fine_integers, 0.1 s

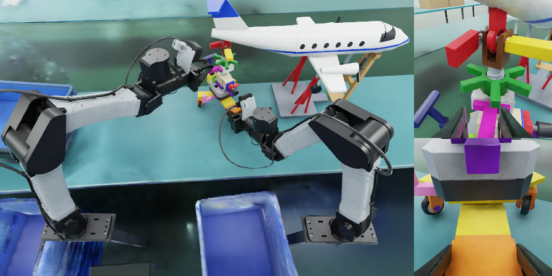R 411 -95 60, 83 48 -27, 50 -87 0, 50. L 449 6 240, 65 -75 -13, -76 -65 0, 27. Camera -85 -3 714, 49 1 -87, 1 -100 -1
41083,-9451,5972,-22046,-5851,-16692,4991,44879,625,23989,18359,-8416,16167,2680

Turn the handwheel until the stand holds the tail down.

41192,-9639,5972,-22049,-5813,-16698,3770,45377,-2269,23721,17533,-9271,15586,2756
